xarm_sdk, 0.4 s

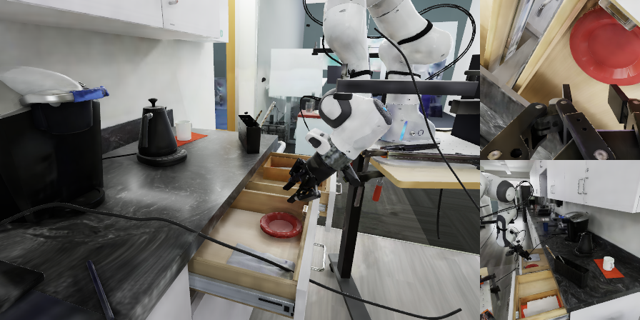R 451 344 177, 55 -28 -79, -21 87 -46, 42. Camera 562 1082 553, 5 -94 -34, -100 -5 0
arm.set_servo_cartesian([450.9, 343.7, 176.8, -149.9, 24.6, -152.9])
arm.set_gripper_position(409)

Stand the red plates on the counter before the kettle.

arm.set_servo_cartesian([517.8, 317.9, 125.8, -159.4, 16.7, -180.8])
arm.set_gripper_position(474)
